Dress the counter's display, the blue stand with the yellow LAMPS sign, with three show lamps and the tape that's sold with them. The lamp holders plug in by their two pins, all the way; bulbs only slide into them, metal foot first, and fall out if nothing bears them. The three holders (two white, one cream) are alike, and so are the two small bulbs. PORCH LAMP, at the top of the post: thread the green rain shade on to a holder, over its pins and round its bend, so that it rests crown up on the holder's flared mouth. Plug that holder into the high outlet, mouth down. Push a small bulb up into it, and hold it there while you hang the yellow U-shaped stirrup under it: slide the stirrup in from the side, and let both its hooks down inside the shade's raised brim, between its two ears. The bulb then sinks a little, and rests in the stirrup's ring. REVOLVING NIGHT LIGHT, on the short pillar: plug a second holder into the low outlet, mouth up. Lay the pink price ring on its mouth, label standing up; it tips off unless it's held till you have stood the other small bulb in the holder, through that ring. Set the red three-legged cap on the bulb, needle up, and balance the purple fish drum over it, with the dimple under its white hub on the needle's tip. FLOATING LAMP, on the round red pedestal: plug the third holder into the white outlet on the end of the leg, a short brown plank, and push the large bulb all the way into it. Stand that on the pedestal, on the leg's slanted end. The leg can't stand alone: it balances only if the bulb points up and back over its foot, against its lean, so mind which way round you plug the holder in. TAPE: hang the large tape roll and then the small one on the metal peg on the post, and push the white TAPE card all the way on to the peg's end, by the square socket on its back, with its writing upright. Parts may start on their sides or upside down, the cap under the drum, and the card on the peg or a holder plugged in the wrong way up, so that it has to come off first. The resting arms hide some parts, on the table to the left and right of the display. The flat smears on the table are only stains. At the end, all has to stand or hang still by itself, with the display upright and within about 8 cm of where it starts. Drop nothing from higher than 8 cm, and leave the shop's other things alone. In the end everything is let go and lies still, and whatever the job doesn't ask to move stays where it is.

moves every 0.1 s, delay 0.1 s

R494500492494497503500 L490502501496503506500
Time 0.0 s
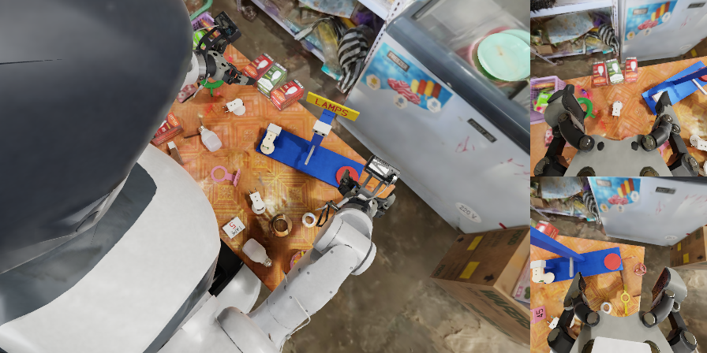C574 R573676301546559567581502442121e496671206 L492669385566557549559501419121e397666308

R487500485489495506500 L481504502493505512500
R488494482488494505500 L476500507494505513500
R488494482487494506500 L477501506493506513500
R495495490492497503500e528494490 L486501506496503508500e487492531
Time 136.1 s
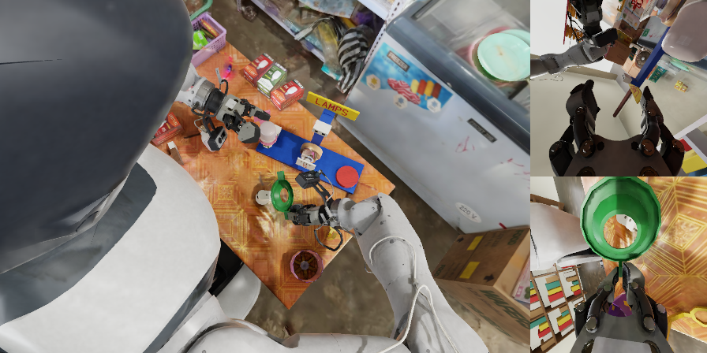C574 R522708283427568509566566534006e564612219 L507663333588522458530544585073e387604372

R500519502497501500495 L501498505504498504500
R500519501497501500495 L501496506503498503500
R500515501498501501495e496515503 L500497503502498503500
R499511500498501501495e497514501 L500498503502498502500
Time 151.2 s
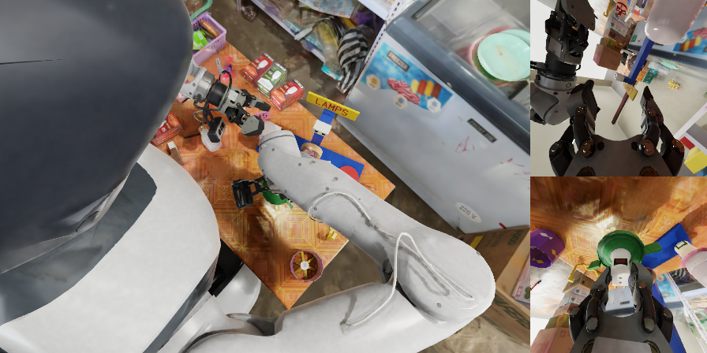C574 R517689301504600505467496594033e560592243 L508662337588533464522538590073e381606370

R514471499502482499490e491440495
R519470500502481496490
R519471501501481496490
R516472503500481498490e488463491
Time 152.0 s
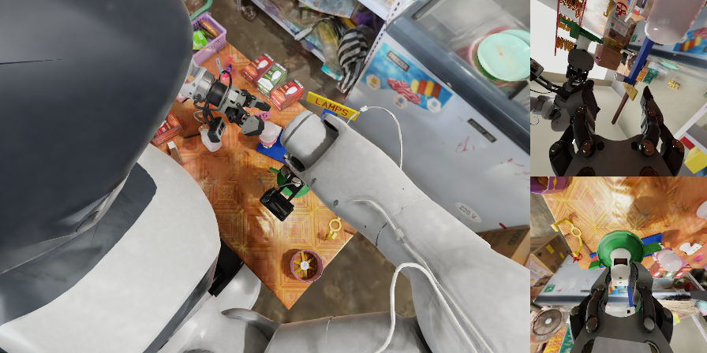C574 R527668305500600506422496563033e551564239 L508662337588533464522538590073e381606370

R517478526496483499490e471474524
R519478527495482498490
R513487518497490498490
R506496507499498498490
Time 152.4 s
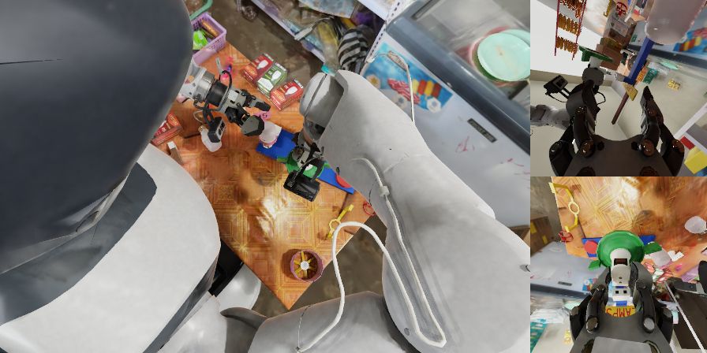C574 R533660314499600501410499544033e544557245 L508662337588533464522538590073e381606370

hold
hold
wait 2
R501501502
R501502505500498500490
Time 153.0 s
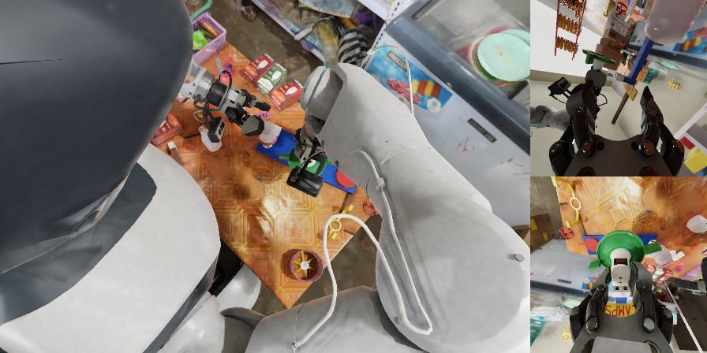C574 R533661314500600500410500544033e543557247 L508662337588533464522538590073e381606370

R500502505
R500501502
hold
hold
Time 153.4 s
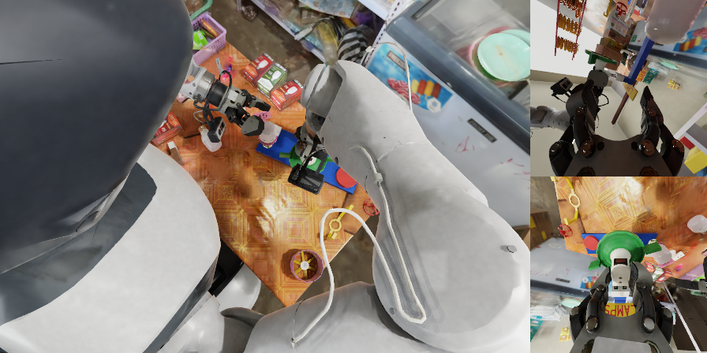C574 R533661315500600500410500543033e543557248 L508662337588533464522538590073e381606370

hold
R501501503500500499505
R502501505
R502501506
R503500506
R504500508
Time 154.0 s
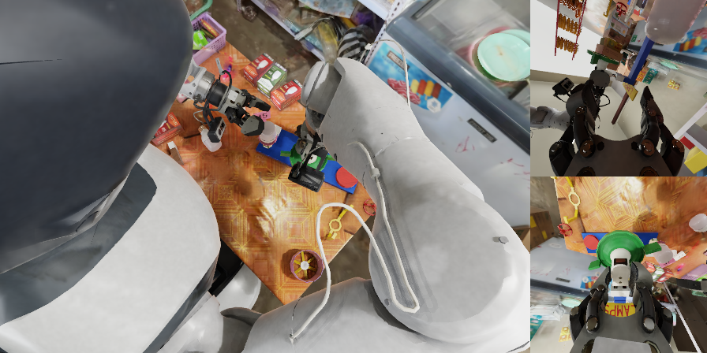C574 R534661317501600500410501543033e542558249 L508662337588533464522538590073e381606370

R504500507
R503500507
R503500507
R502500504
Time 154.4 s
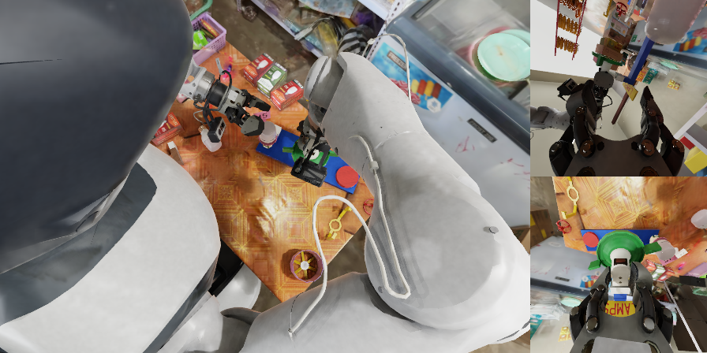C574 R536661320501600500410501543033e542558251 L508662337588533464522538590073e381606370

R501500502
R500500500
hold
hold
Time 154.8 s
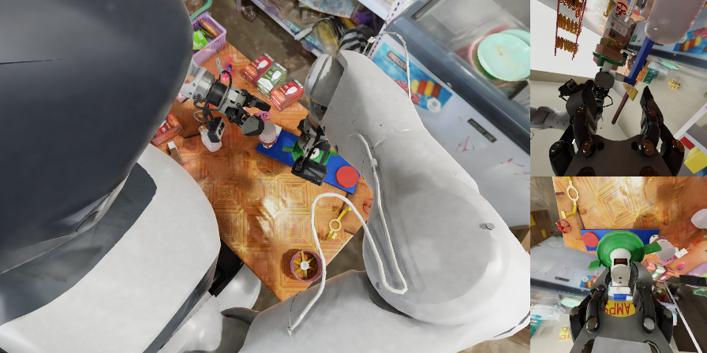C574 R536661320501600500410501543033e542558251 L508662337588533464522538590073e381606370

hold
hold
R500500500500500500516
R500500500500500500516
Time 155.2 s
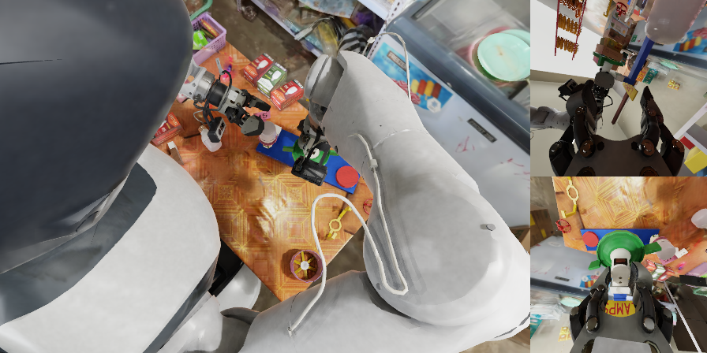C574 R536661320501600500410501543036e542558251 L508662337588533464522538590073e381606370

R500500500500500500511
hold
hold
hold
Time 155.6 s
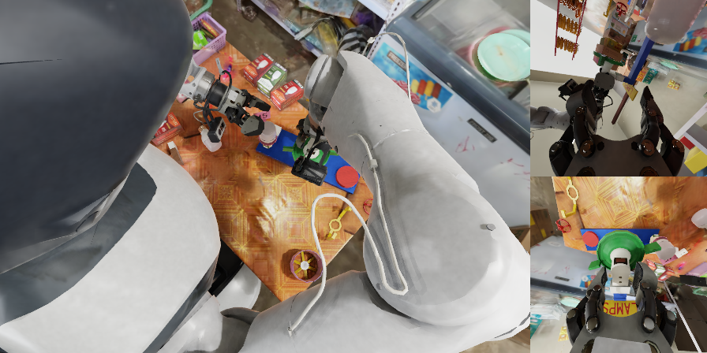C574 R536661320501600500410501543047e542558250 L508662337588533464522538590073e381606370

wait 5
R500486500 L496503500504506496500
R500472500 L491506500508511491500
R501469501502502502495 L489511504510512490500
R501473500503504503495 L489511503509512491500
R502484495505507507490 L490510503509512490500
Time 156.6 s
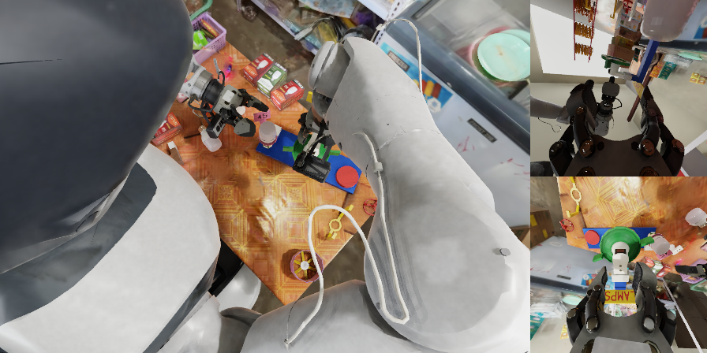C574 R536651319499600501411498545044e542555246 L504664336584525452543522587073e382608370

R502492492507510510490 L490510502509513490500e503510499
R504498489508513512490 L489510502509513490500e504511499
R504500488509513512494 L491508504509512489500
R504502487509513512500 L491509503510512490500
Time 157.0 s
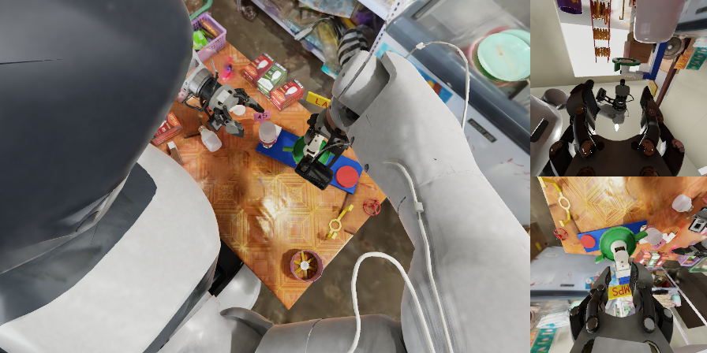C574 R537650316485598514420480557031e548557234 L499667336577520439562502579073e383611370

R504502487509514513500 L491508502510512490500
R504502487509514513500 L491507502509513489500
R504502487508513513500 L490508502509513489500
R503502487508513513500 L491509503509513490500
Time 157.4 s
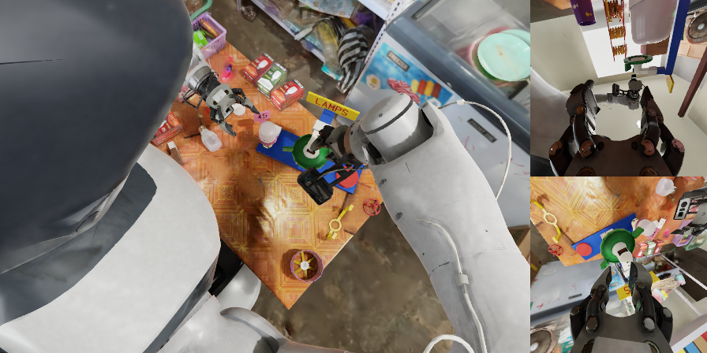C574 R538650311473591530437459566031e555564218 L495670336567517428574481564073e387613371

R504502487509513513500e512530457 L491509503510512490500
R503503487509513513500e509532456 L491508503510512489500
R503502488509514514500 L490508502509513490500
R503502488509514514500 L491508502509513490500
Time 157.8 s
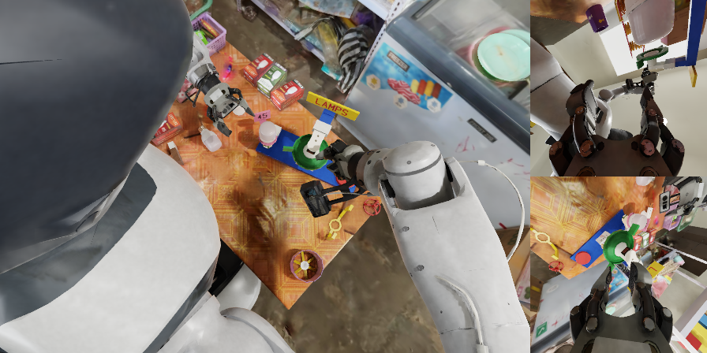C574 R540651306464579549462439570031e558577200 L489673337553518417580458543073e393615372

R504502487509514513500 L491508502510513489500
R503502487509513513500 L490508501510513489500
R503502488509513514500 L490508501510513490500
R504502488509514513500 L491508502510513490500e511505500
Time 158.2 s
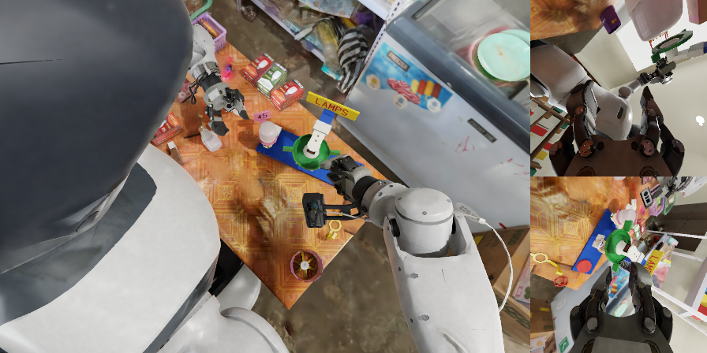C574 R541651302462567564483427566031e556587186 L485676337542523412579443523073e397616372

R504502488509514513500 L491508502509513490500e510505500
R503502488509513514500 L492507502509513489500
R504503488508514514500 L491507502509514489500
R504504488508514513500 L491507502509513489500
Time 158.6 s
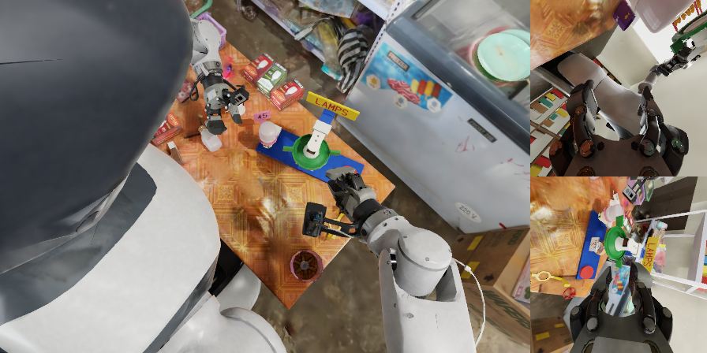C574 R543652298465552578509419558031e548601173 L481679338528529408570429499073e401616373

R503503488509514513500 L490508502510513490500
R503505487508514513500 L490508502510514490500
R503505487507514513500 L491507502509514490500
R504506488507514513500e471517481 L491507502509513490500
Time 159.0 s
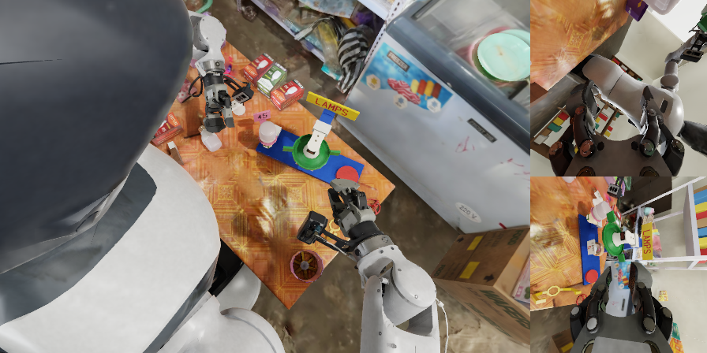C574 R545654292475535590536417542031e536613162 L476682339514540409554420473073e404615373

R504506488507514513500e473511484 L491507502509513490500
R503509486506514513500 L491506500509514490500e508488503
R503508486506514513500 L491506500509515490500e508487504
R503510486505514514500 L491507501510515491500
